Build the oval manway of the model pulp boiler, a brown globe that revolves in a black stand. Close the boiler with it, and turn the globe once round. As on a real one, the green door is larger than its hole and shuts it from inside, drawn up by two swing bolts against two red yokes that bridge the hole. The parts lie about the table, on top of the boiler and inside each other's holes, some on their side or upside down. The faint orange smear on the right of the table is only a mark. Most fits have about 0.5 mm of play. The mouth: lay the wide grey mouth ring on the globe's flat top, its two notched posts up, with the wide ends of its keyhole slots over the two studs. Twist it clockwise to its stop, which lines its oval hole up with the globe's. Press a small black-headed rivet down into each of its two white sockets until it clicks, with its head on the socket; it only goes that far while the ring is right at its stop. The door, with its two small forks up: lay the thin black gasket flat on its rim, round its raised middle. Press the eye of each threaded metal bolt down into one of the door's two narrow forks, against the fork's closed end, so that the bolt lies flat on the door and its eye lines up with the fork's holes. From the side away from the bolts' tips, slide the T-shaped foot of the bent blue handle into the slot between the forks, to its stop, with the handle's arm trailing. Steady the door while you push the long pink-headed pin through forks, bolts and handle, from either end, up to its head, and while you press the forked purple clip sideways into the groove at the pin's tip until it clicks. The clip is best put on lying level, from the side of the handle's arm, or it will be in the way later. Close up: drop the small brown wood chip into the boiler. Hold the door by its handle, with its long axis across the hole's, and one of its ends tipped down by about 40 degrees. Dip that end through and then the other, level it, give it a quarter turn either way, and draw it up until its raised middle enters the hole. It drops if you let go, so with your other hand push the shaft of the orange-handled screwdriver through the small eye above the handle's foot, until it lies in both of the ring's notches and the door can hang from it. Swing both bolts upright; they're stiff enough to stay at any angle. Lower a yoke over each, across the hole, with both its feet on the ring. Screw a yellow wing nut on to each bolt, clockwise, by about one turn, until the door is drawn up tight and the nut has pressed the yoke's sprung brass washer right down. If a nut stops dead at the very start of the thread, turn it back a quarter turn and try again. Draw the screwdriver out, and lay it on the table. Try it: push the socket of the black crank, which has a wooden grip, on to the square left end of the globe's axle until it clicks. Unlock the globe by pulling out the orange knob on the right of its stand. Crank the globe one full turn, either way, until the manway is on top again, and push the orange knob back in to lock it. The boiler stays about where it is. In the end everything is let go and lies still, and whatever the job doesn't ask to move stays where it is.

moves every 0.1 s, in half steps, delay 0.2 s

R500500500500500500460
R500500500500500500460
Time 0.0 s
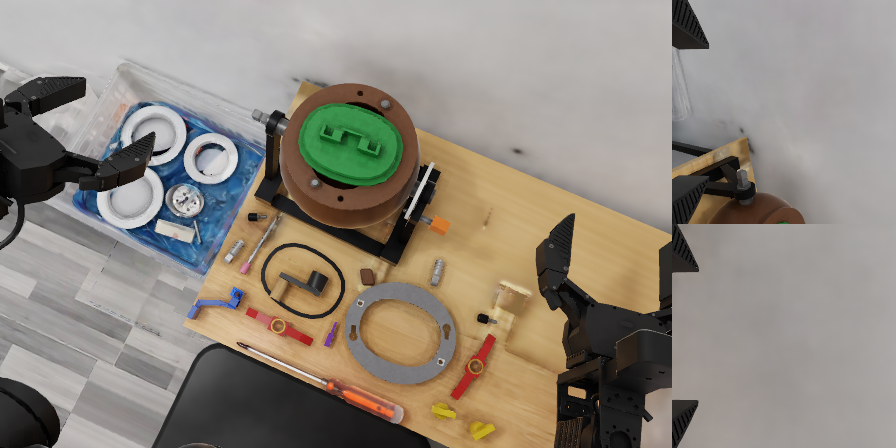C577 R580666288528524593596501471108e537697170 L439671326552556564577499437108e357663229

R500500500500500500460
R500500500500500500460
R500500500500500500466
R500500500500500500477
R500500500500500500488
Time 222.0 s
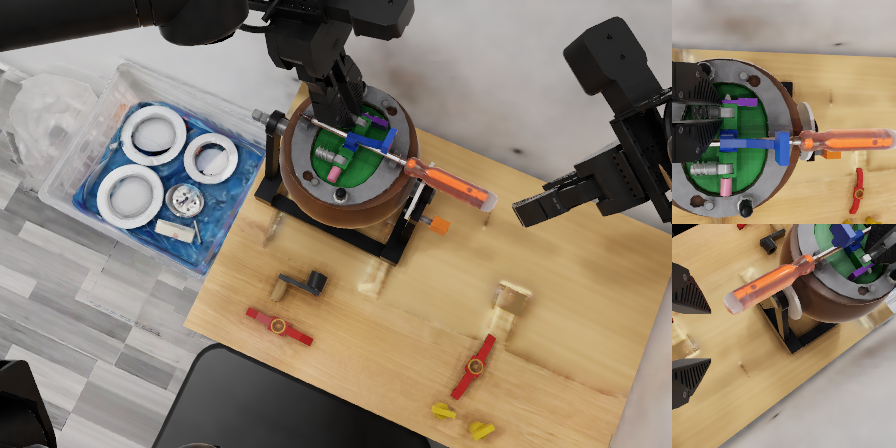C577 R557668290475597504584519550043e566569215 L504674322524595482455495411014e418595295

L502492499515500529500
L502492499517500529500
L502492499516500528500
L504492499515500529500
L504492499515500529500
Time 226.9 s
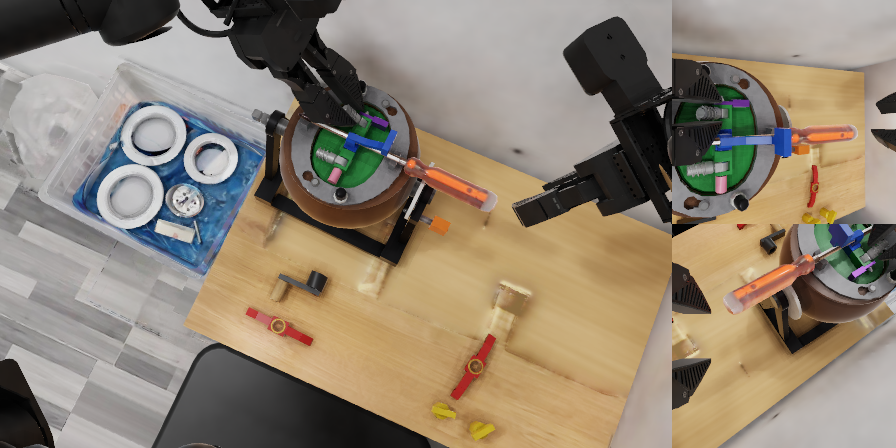C577 R557668290475597504584519550043e566569215 L505672322552581473454500411017e400611297

L498502501500500500495
L498502501500500500495
L498502501500500500495
L498502501500500500507
hold
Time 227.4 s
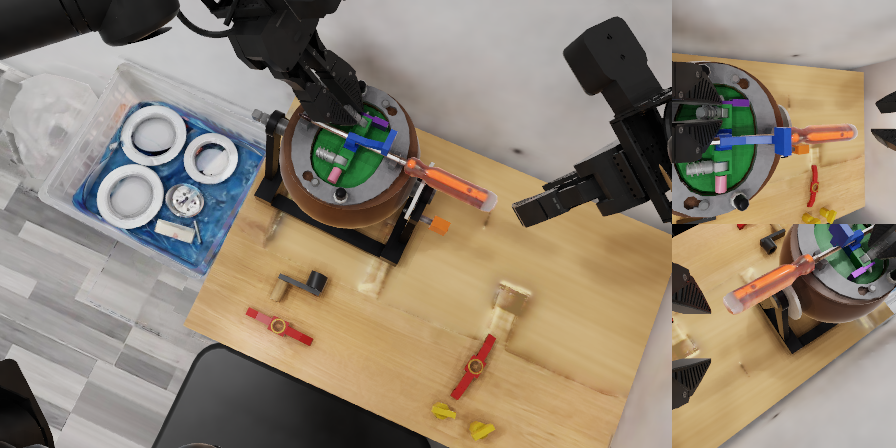C577 R557668290475597504584519550043e566569215 L505672322553581473454500411014e400611297

L500498500507500514500
L502494499515500529500
L508492497520500533500
L506492498518500531500
L505494497517500532500
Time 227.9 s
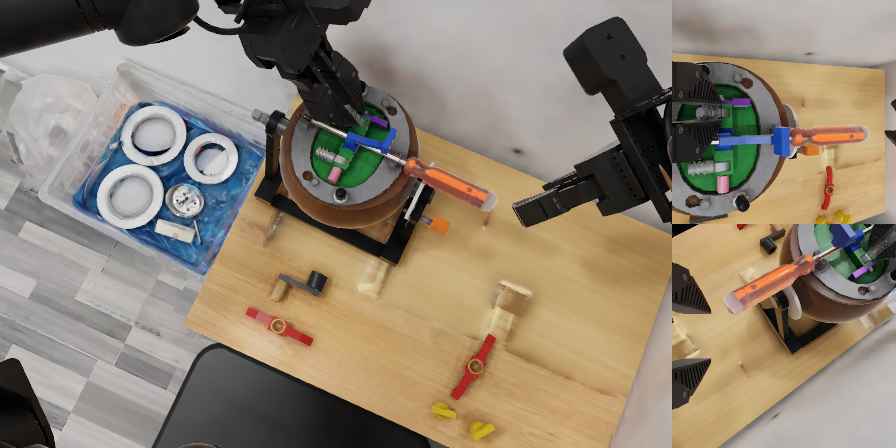C577 R557668290475597505584519550043e566569215 L505672322542588478454500411014e405606297

L505494497518500534500
L506494498518502534500
L508496497517502532500
L506498498517500532500
L506496498520500533500
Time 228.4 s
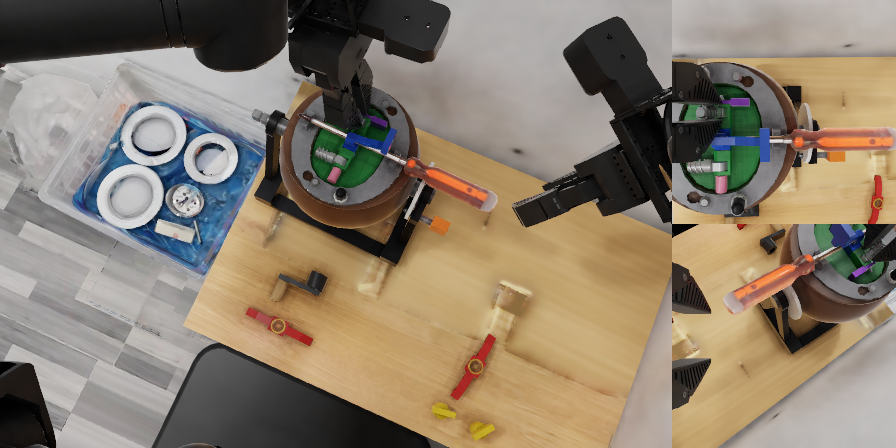C577 R557668290475597505584519550043e566569215 L506671321514599492454500411014e423594295

L506496498520500533500
L506498498517500532500
L508500497510498518500
L511500495503498505500
L509500496
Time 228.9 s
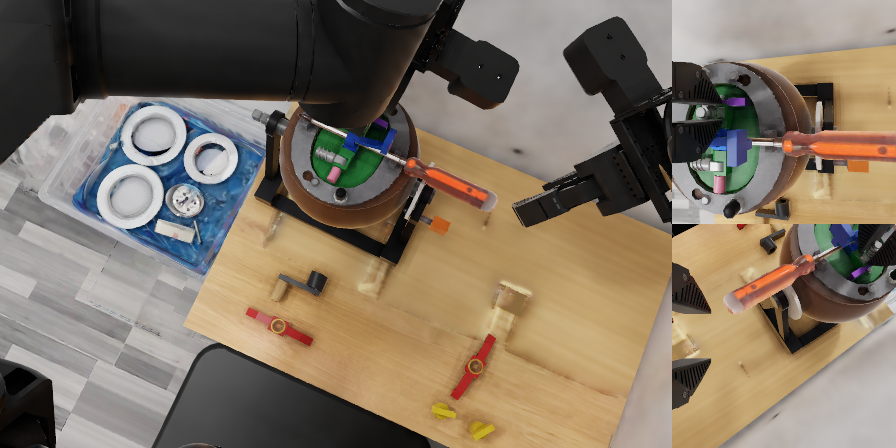C577 R557668290475597505584519550043e566569215 L508671320486599507454500411014e443588289

L509500496
L506500498e499510506
L505500497e499510506
L505500497
L503500498
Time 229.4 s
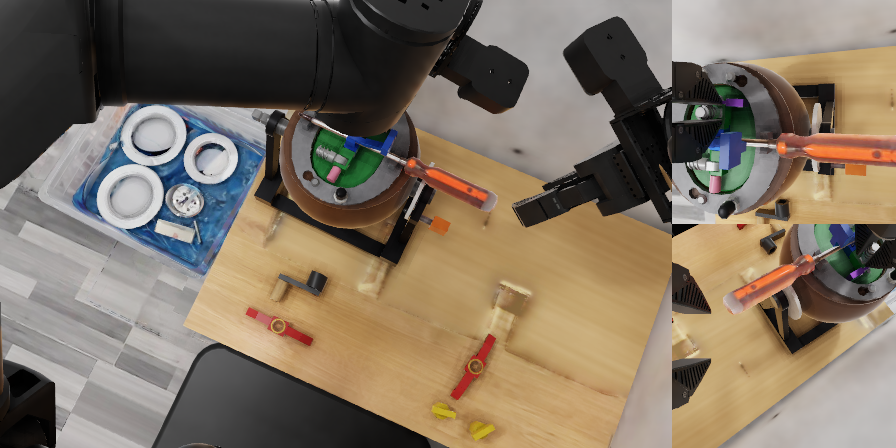C577 R557668290475597505584519550043e566569215 L509671320484598508455500411014e445588288

L503500498
L503500498
L503500498
L503500498
L503500498
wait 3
L502500499500502500514
hold
hold
L498500501501498502494
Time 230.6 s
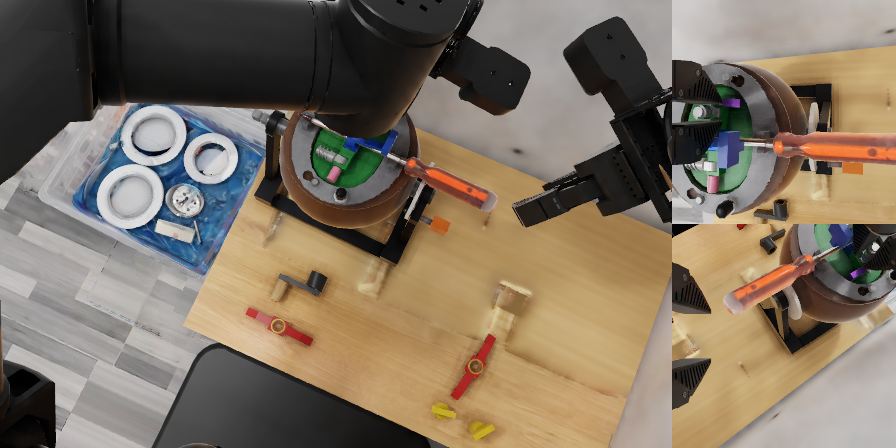C577 R557668290475597505584519550043e566569215 L509671320485599508454500411016e445589289

L497472499500498500491
L497444499500498500493e491486494
L489452498496500486500e450494512
L481478486489500473500
L472488483486500468500
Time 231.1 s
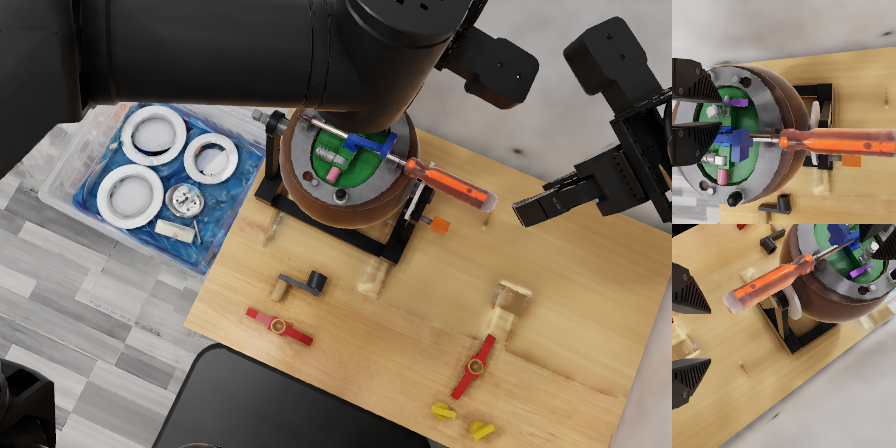C577 R557668290475597505584519550043e566569215 L509665319487599507453500411019e442588288

L475488478486500468500
L474490479486500468500
L474492476487502470500
L474492479487502470500
L477492480488500472500
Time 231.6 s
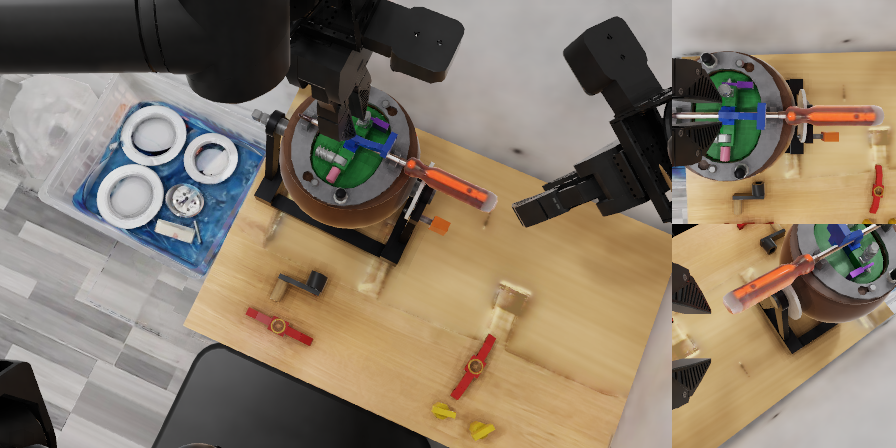C577 R557668290475597505584519550043e566569215 L504661314515599496454503411018e418592294

L482496488492500481500
L489506491495500489500
L491512494497500492500
L491514497497500495500
L493514497497500495500
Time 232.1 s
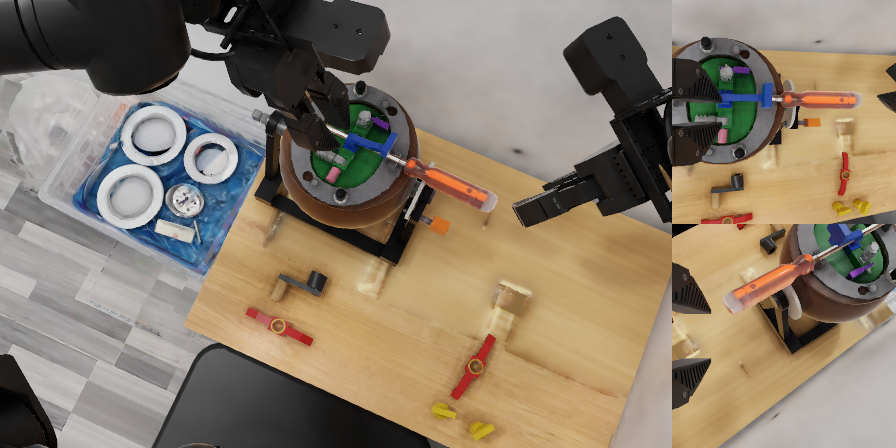C577 R557668290475597505584519550043e566569215 L500661310533594488454505411018e401600294

L493514497497500495500
L492514496496500493500
L493512497497500495500
L494508499
hold
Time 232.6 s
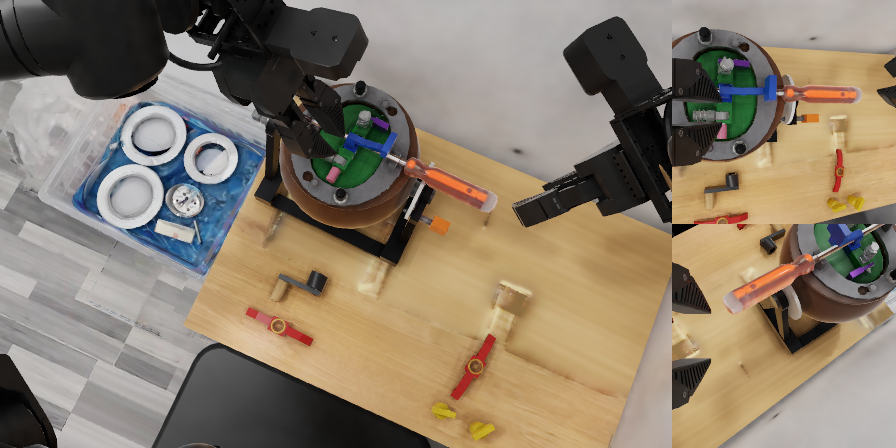C577 R557668290475597505584519550043e566569215 L499663309538592486454506412018e397603294

hold
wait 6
L498514501
L499528503
L500524500
L501520497
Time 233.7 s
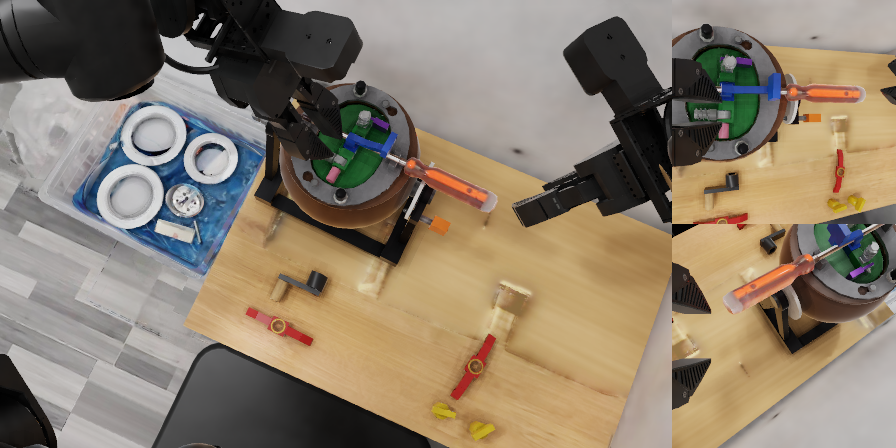C577 R557668290475597505584519550043e566569215 L498666310538591486454505411018e396605294

L502520499
L500522500
L500514500
L500512500
L500512500
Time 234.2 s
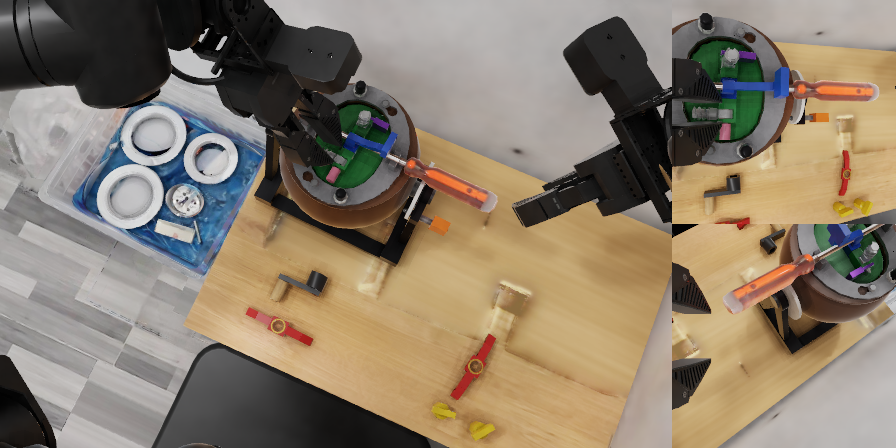C577 R557668290475597505584519550043e566569215 L498671310538591485454505411018e395607295

L500514500
L500514500
L500514500
L500510500
L501506502
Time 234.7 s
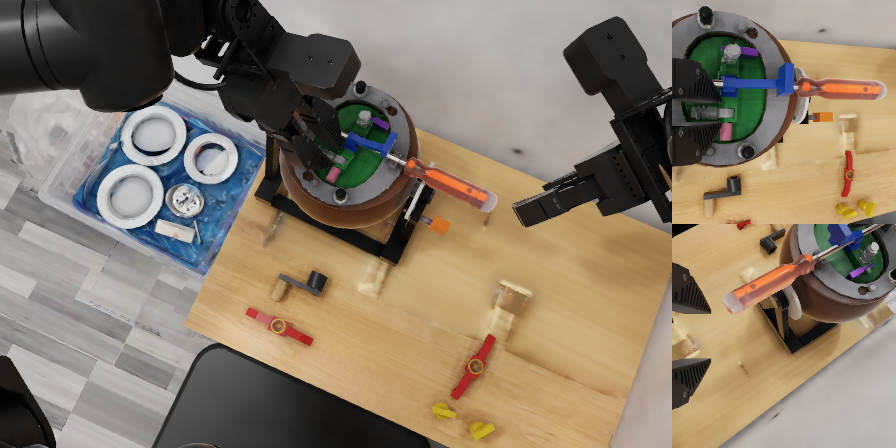C577 R557668290475597505584519550043e566569215 L498674310538591485454505411018e395608295

L499502503
L499502503
L499502503
L501502504
L501502504
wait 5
L499502503500498500495
L499502503500498500495
L499502503500500500494
L499502503502500499495
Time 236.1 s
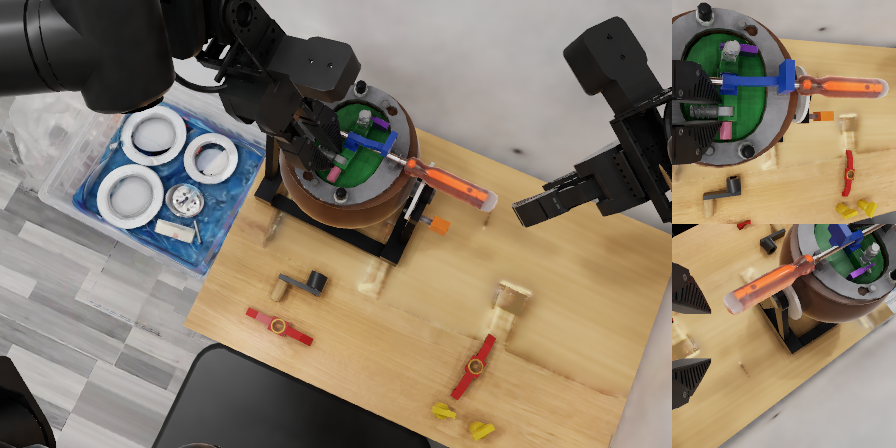C577 R557668290475597505584519550043e566569215 L498675309538591485454505412016e395608295

L499502503502498499495
L499502503500498500507
hold
hold
hold
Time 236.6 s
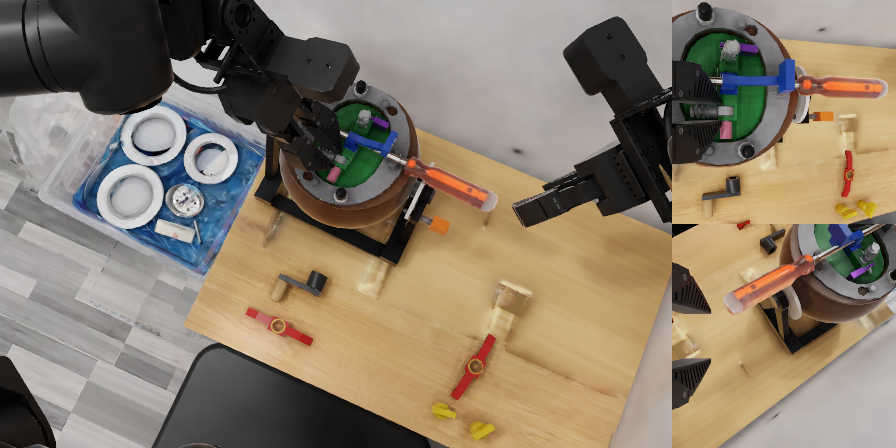C577 R557668290475597505584519550043e566569215 L498675309539591485454505411016e396608295

L499496503507500514500
L501492502515500526500
L501490502518500531500
L501490502517500532500
L503490501517500532500
L504490499518500531500
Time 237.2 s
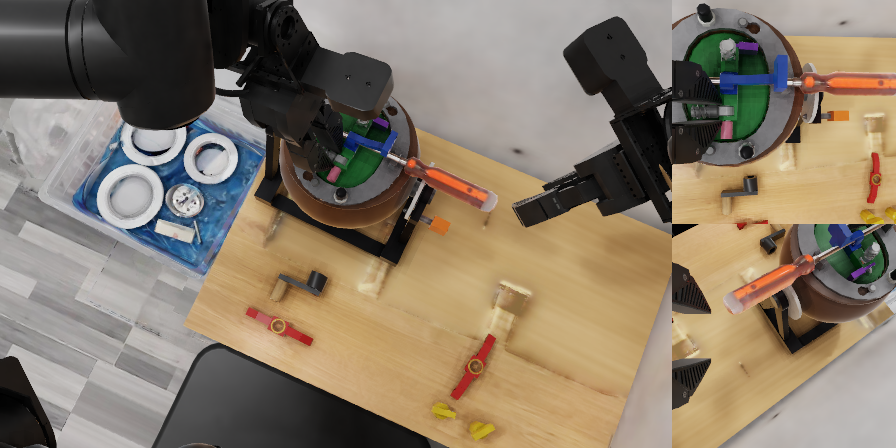C577 R557668290475597505584519550043e566569215 L498674309521597494453505412016e406601296

L504490499517500529500
L504490499517500529500
L504490499517500532500
L505492497517500532507
L505492497510500518500
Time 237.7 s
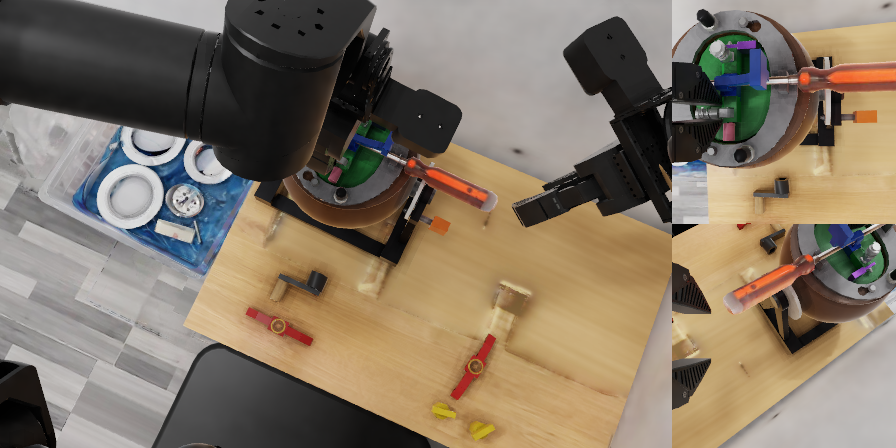C577 R557668290475597505584519550043e566569215 L498673310493599509452505412013e426590293

L505492497
L503492498500500500507
L502496496
L501498494
L501498494498500501507
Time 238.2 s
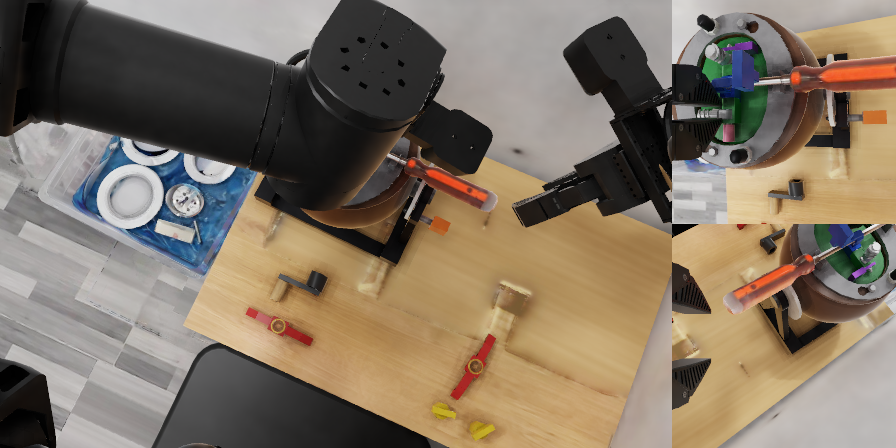C577 R557668290475597505584519550043e566569215 L499671310482597515452505413011e437586289

L501498494
L501498497
L501498497500500500507
L501498497
L502498496
